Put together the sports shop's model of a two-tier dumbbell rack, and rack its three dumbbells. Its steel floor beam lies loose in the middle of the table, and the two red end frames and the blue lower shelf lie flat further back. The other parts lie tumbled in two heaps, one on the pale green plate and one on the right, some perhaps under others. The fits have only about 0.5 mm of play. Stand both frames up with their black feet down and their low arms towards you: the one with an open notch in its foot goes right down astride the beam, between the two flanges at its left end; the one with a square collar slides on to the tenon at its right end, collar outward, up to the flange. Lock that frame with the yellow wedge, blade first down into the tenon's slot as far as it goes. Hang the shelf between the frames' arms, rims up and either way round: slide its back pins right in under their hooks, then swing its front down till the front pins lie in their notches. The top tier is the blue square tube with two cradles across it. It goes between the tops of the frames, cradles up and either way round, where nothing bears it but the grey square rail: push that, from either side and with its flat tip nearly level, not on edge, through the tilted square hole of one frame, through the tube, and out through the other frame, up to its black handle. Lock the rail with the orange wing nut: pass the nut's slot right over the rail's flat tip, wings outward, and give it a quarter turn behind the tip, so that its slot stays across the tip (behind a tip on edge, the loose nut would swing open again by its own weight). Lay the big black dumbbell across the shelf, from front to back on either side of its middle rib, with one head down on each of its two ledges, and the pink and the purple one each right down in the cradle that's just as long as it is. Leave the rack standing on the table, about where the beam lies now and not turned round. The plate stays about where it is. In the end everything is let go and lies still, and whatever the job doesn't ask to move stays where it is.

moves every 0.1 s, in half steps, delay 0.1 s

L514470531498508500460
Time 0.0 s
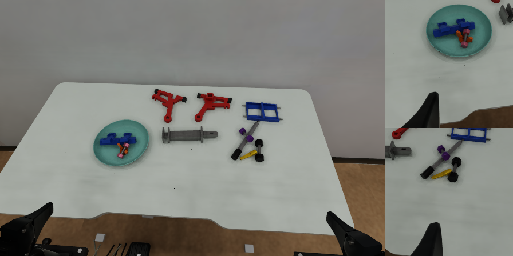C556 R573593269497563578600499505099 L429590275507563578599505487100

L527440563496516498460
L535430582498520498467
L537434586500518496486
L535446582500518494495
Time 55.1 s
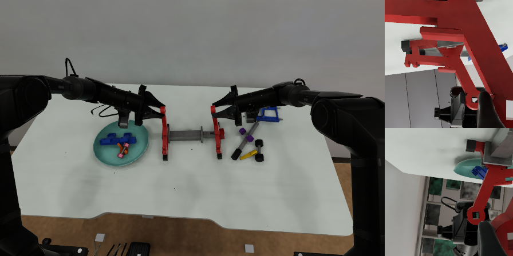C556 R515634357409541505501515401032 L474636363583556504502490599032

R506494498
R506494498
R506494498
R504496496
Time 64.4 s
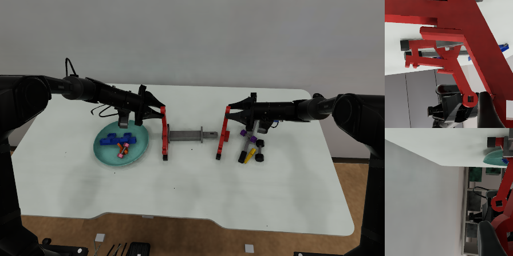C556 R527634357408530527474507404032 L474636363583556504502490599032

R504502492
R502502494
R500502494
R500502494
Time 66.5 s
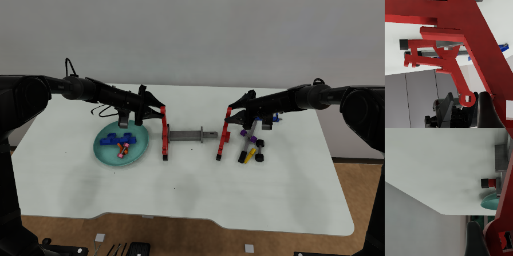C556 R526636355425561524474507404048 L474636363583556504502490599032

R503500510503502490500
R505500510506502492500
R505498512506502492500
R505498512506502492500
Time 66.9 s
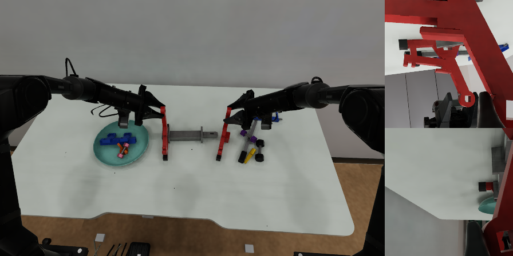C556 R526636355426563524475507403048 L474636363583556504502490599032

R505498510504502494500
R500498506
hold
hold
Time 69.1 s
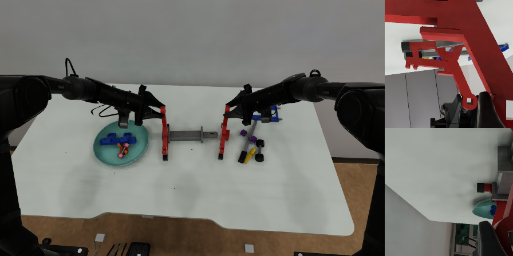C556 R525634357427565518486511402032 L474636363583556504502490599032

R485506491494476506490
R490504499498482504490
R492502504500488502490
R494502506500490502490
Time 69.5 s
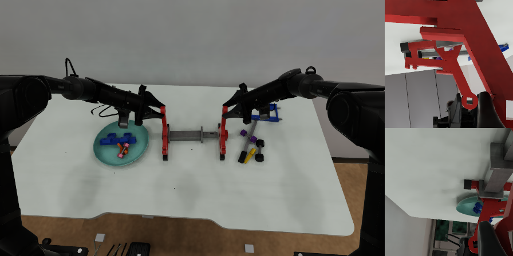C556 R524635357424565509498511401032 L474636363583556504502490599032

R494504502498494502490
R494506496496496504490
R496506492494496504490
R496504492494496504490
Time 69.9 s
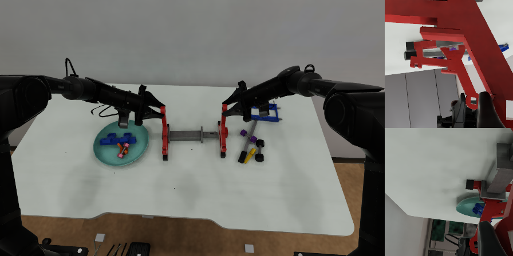C556 R524635358424565508500513401032 L474636363583556504502490599032

R496504492496498504490
R496504492
R496504494
R498504494
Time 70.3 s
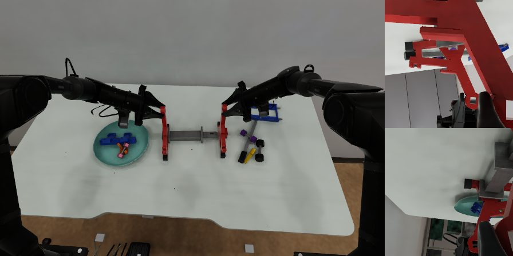C556 R524635358424564507501512401032 L474636363583556504502490599032

R498502496
hold
hold
hold
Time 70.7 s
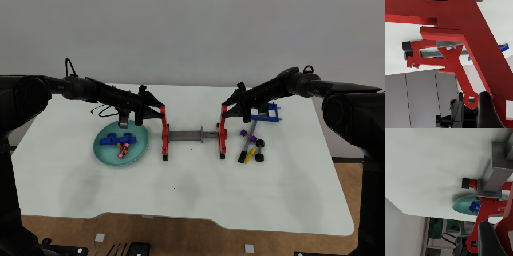C556 R523635357423564506501511401032 L474636363583556504502490599032

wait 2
R498504500
R496508498500502502490
R496506500498504500490
R494504502
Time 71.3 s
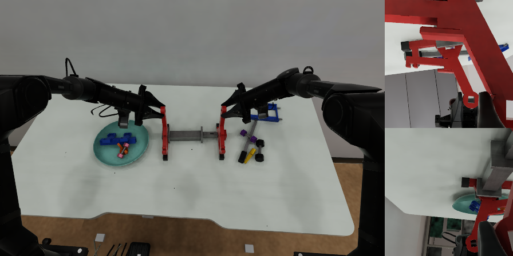C556 R523635357423563506500510401032 L474636363583556504502490599032

R494502506
R492502506
R490500505502500498490
R490498503
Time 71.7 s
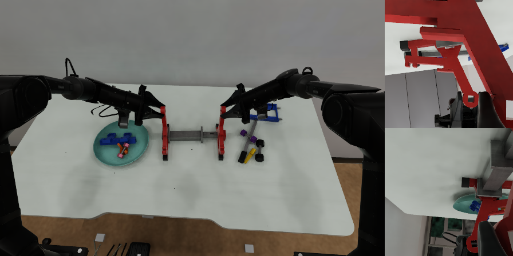C556 R523636357423563506500510400032 L474636363583556504502490599032

R492498502
R492500502
R492498502
R492498502
R492498502
R494500502
R494498502
hold
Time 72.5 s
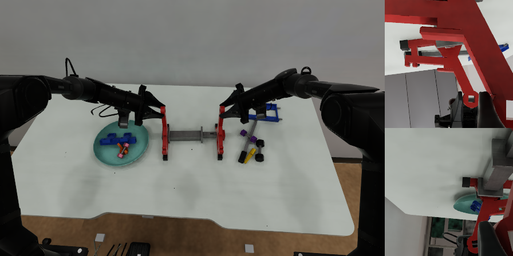C556 R522636357423563507500510400032 L474636363583556504502490599032

hold
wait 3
R496498502
R490498503
R488498503
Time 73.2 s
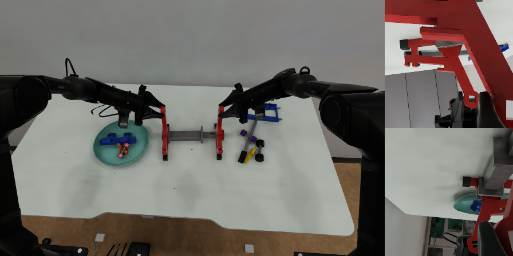C556 R521636357423563506500510401032 L474636363583556504502490599032

R488498505
R490498505
R488498505
R488498505
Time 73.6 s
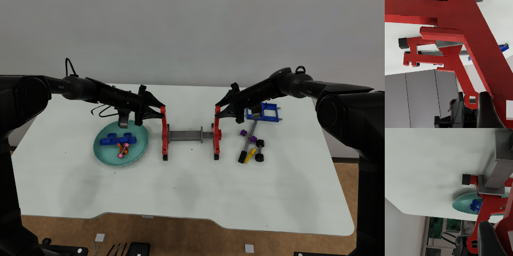C556 R518635357423564506501511401032 L474636363583556504502490599032

R488498505
R488498503
R488498503
R486498503
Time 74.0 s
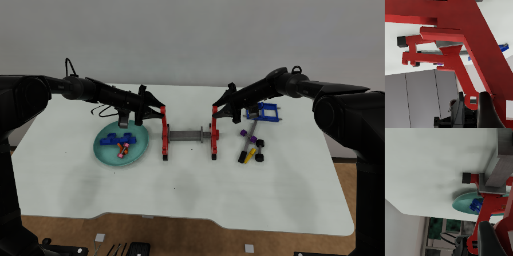C556 R515635357424564506501511401032 L474636363583556504502490599032

R484498503
R484498503
R484498503
R482498503
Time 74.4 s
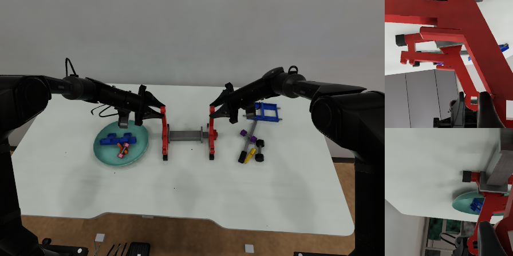C556 R513635357424564506501511401032 L474636363583556504502490599032

R484498503
R482498503
R480498501
R480498501
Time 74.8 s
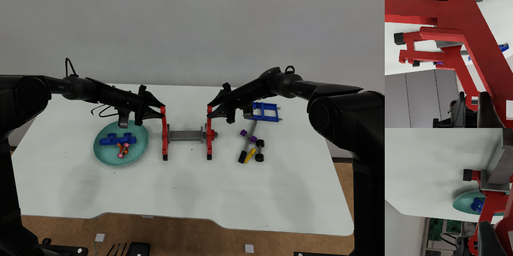C556 R511635357424565506501511401032 L474636363583556504502490599032

R478496501498500504490
R476496501
R476496499
R484496501
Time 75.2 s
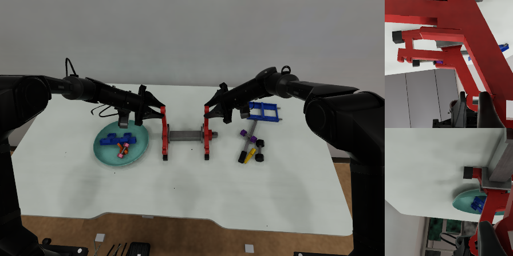C556 R508635357424565506501511401032 L474636363583556504502490599032

R488498501500498502490
R496498500
R502500502500500500490
R504500502
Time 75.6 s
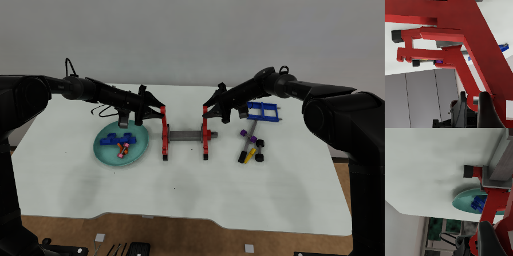C556 R508635357424565506501511401032 L474636363583556504502490599032

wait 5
R502504500498500500516 L500498500500500500517
R502508498498500498516 L502496498502502500517
R514494495498500500514 L488492493498502500514
R524486491 L475484487496500500500
R545480490504492494500 L455470488498506504500
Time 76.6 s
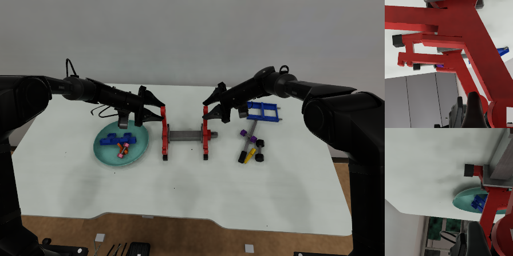C556 R508635357424564506502511401046 L473638362582558504503490599047

R568476494509488489500 L439456491504514506500
R575498508519482479500 L439460489511524509500
R573522518527480473500 L443472487513532513500
R565536520530476468500 L451482485515538517500
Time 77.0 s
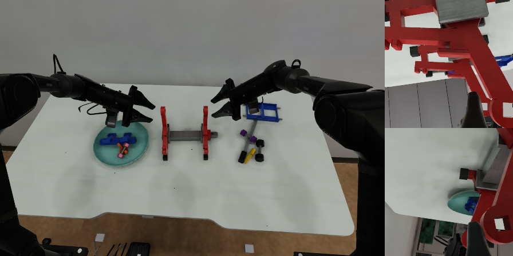C556 R516632357427568505509516402046 L464637360578563499511489599047

R561542521530472468500 L457488484517542519500
R563548523528472468500 L457492484517542519500
R565552522526472469500 L457498484515540519500
R567552524526472467500 L457500482513540519500
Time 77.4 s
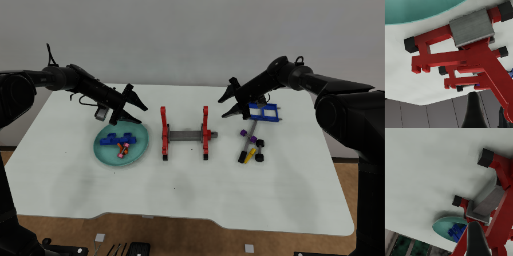C556 R525637360437578505527528408046 L457637359569572489533483593047

R568548526526472467500 L457502484513540521500
R568546526526470467500 L459498484515542521500
R568544528526470467500 L459496486517542521500
R570542528524470467500 L457496486517540521500
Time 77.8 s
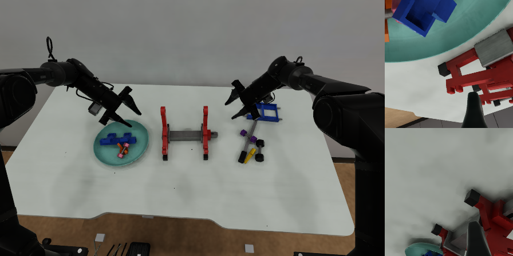C556 R534644363450586507547534419046 L451639356556581481555481581047

R572540528524470467500 L459494488517540521500
R572536528524468467500 L459496488517540521500
R574534530522468465500 L459496490517540521500
R574532532522468465500 L460494492517540523500
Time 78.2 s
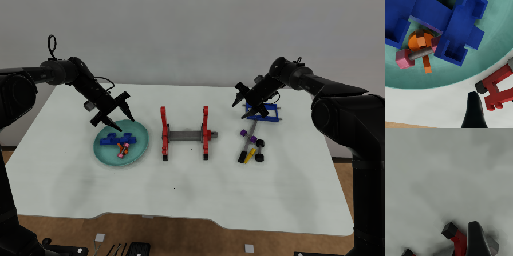C556 R544649367462592510566534433046 L444642354541588477573483566047

R574530530520466465500 L460494492517540523500
R574528530520466465500 L460494492519540523500
R574526532518466465500 L459496490517540523500
R574524532518466465500 L458496492517540523500
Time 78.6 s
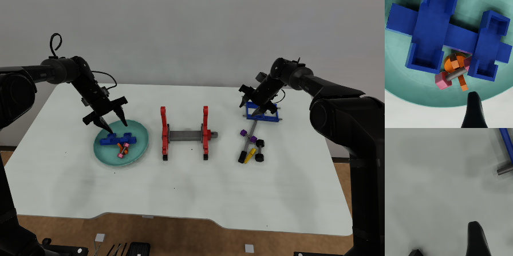C556 R554652371476596514582527450046 L438644352524595478588489546047

R574522532518466465500 L458496492517538523500
R555516523513476475500 L472492496513526515500
R551514523511478477500 L476490497513524513500
R549512521511480477500 L478490499513522511500
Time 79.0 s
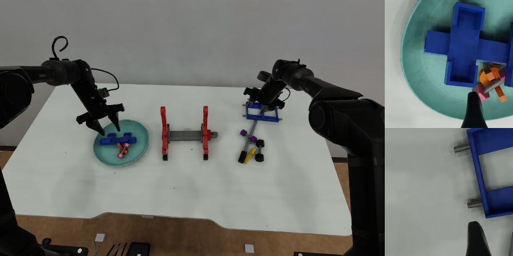C556 R563654376488598518592517466046 L432646350510598481596496528047

R549512521511478477500 L478490499513524511500
R539510516507484482500 L484488501509516510500
R535508516507486484500 L488486501508512508500
R533506514505488486500 L488484501508510508500
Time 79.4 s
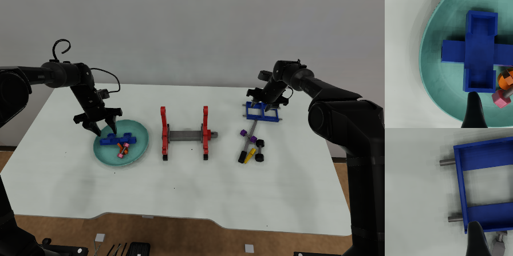C556 R568655378495598521597510476046 L429647349502599485599500517047

R533506514505488486500 L488484501508512508500
R533506514505490486500 L488484503506512508500
R533506512505490486500 L488484503506510506500
R533506512505490488500 L488484501508510506500
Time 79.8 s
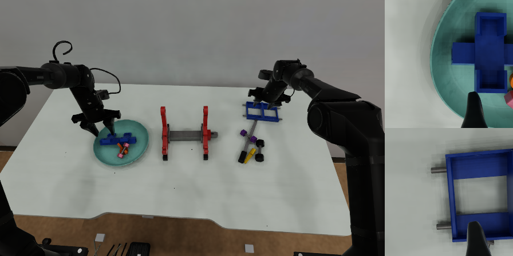C556 R571654380500597522598505481046 L427647348498599487599504510047

R529506510505490490500 L492484500506506504500
R523506509504494492500 L496484502506504504500
R518506507504496494500 L498482504
R516506505 L500482504
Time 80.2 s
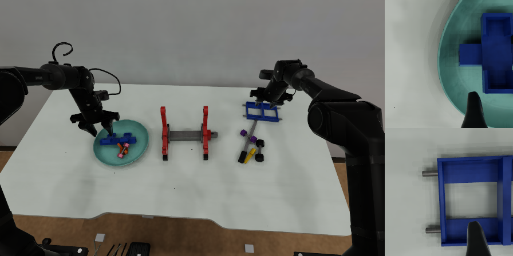C556 R573654381502597524599501485046 L426648348495599489600506506047

R514508505 L500482504
R514508505 L502482504
R512508503 L502486502
R508506502 L502492500
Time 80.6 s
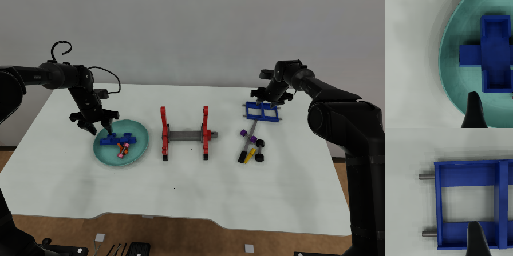C556 R574654382503597525599500486046 L426646349495599491600506506047

R504504500
hold
hold
hold
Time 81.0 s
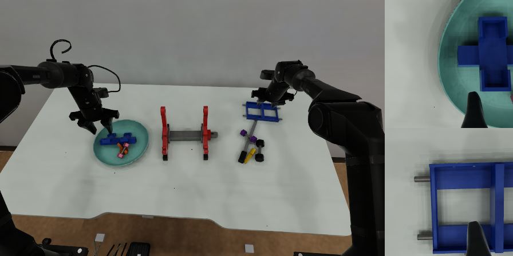C556 R575655382504597525599500486046 L426645349495599491600506506047

hold
R500518502500500500482
R502530508500500500482
R503538510500500500490
R503532512
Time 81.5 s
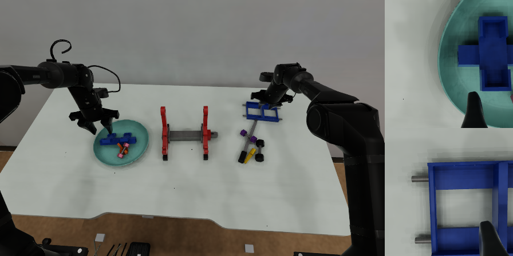C556 R575658382504597524599500486030 L426645349495599491600506506047

R503522514
R503512514
R503510514
R503510512
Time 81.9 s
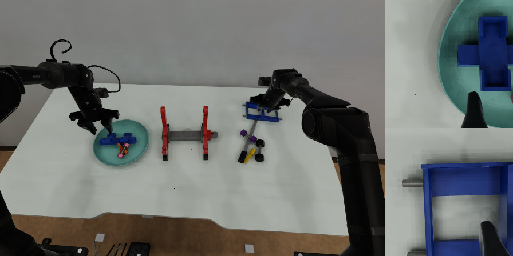C556 R576664383504597524599499486029 L426645349495599491600506506047

R501510512
R501510512
R501504510
R500498508
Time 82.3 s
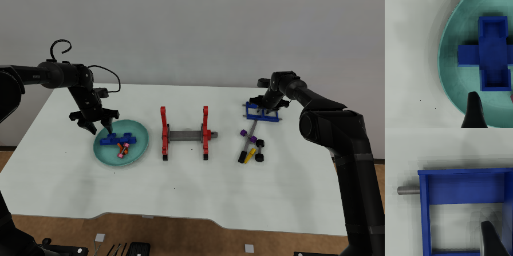C556 R576666384504597524599499486029 L426645349495599491600506506047

R500494506
R500492506
R500492504
R500492504
R500494504
R500494504
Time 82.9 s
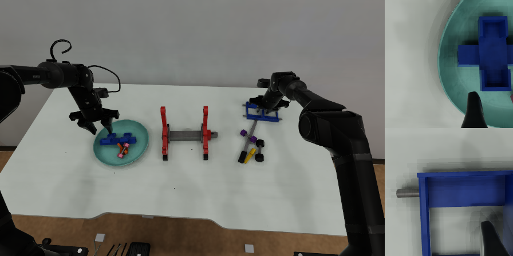C556 R576667384504597525599499486029 L426645349495599491600506506047

R500496502
hold
hold
hold
R498500498498500502471
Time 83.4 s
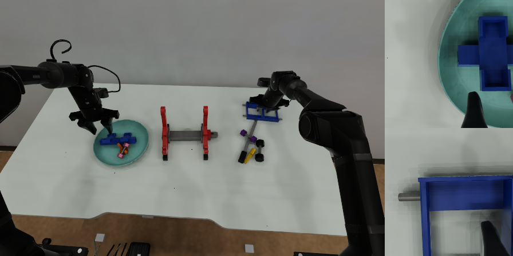C556 R576666385504597525599500486029 L426645349495599491600506506047

R498500498498500502471
R498500498500500500485
R500502498500502500493
R498502498500502500493
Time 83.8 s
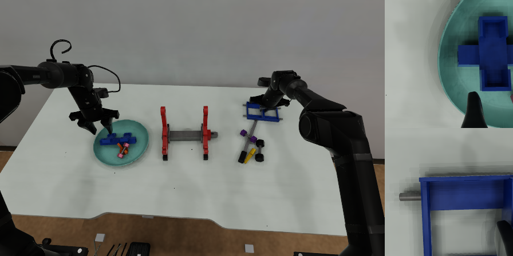C556 R576666385504597525599499487008 L426645349495599491600506506047

R498502498500502502493
hold
hold
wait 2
R495476490
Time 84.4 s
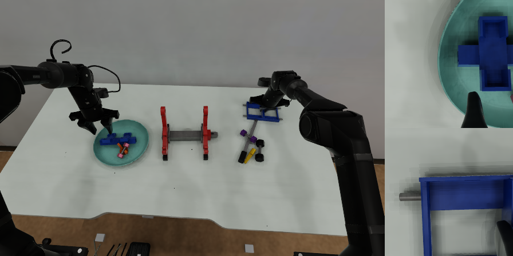C556 R576666385504597525599500486008 L426645349495599491600506506047

R493448480496500500493
R484442459
R475442445502498500493
R469452440508498498493
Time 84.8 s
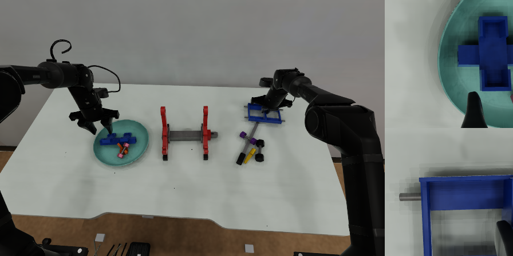C556 R576662378504598521599499486008 L426645349495599491600506506047

R461460442510496497493
R459464442510496497493
R459464440510496497493
R470468462510496497493
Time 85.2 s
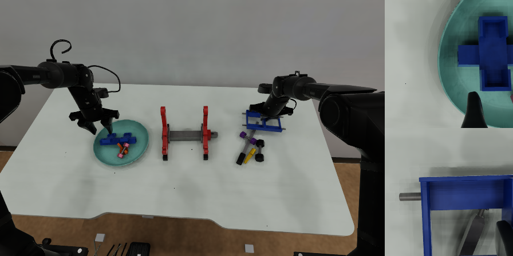C556 R570657365504598521599499486008 L426645349495599491600506506047

R468470464510496497493
R464470456508494500493
R459470444508496500493
R466474462508496500493
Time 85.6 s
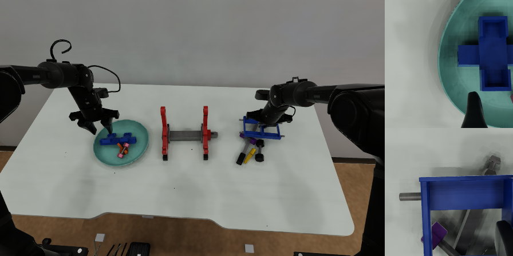C556 R566654355505597522599498487008 L426645349495599491600506506047

R460474462508496500493
R456472458508494500493
R449472449506494498493
R458476464506494498493
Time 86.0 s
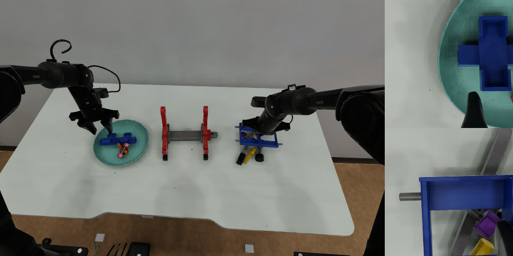C556 R560652345505597523599498488008 L426645349495599491600506506047

R454476466506496500493
R446476463508494500493
R439474455506496500493
R450478469506494500493
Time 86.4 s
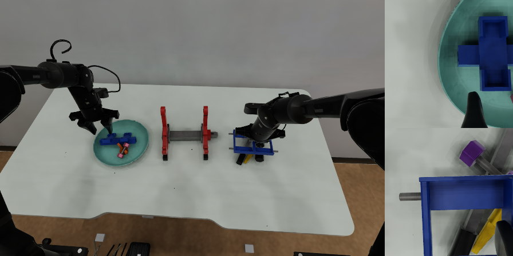C556 R553649337505597523599497490008 L426645349495599491600506506047

R446478471506496500493
R440478469504496500493
R428476462504496498493
R446480473
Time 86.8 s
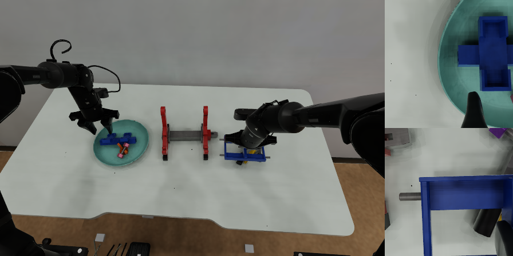C556 R544647330505597525600497492008 L426645349495599491600506506047

R445482481
R435482486504496498493
R419480486504496498493
R432482496506496498493
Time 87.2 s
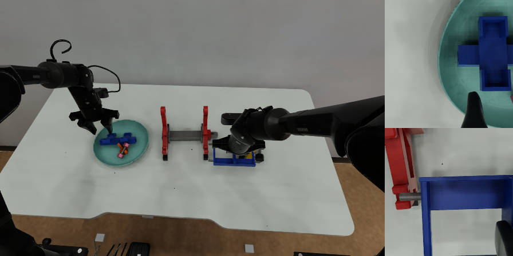C556 R534645326506597525600496493008 L426645349495599491600506506047

R432484502
R426490502
R418490500500498496493
R434492500
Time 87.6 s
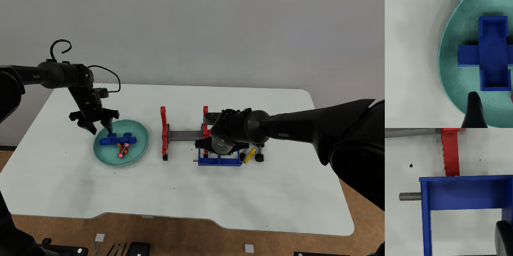C556 R522643325505596527600496495008 L426645349495599491600506506047

R432492504500496498493
R426494508
R416494511
R430494506500498500493
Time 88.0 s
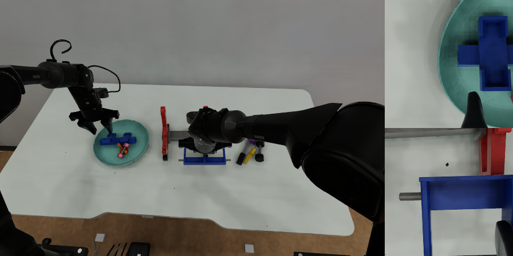C556 R510643326506596527600495497008 L426645349495599491600506506047

R445502511
R457510516500498498493
R461514520
R465512516
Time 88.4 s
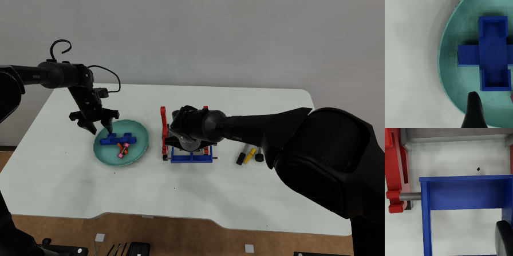C556 R502644328505596527600495497008 L426645349495599491600506506047

R471508514
R478502509
R486504509
R490506509
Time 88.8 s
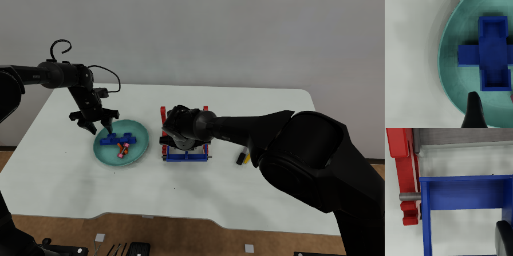C556 R498646330506596527600495497008 L426645349495599491600506506047

R493510510502496500493
R493510512
R493510516
R491506515
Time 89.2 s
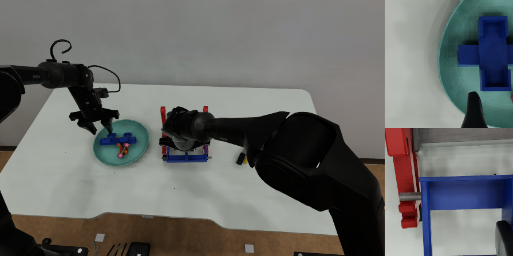C556 R498648330507596526600494497008 L426645349495599491600506506047

R491500515
R493494512
R493494512
R493494512
R493494512
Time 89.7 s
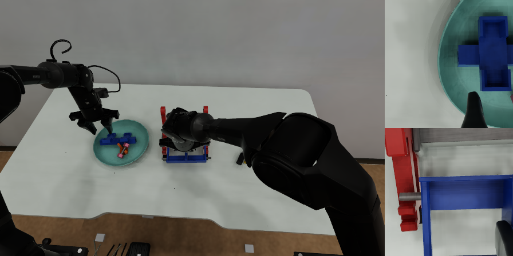C556 R498649331507596526600494498008 L426645349495599491600506506047

R495494510
R498498506
hold
hold
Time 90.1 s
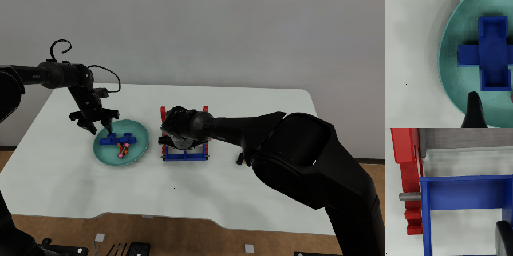C556 R497648332506596527600495498008 L426645349495599491600506506047

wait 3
R500502504
R498506506
R498508506502498500493
R500510506
R500510504
R502512504
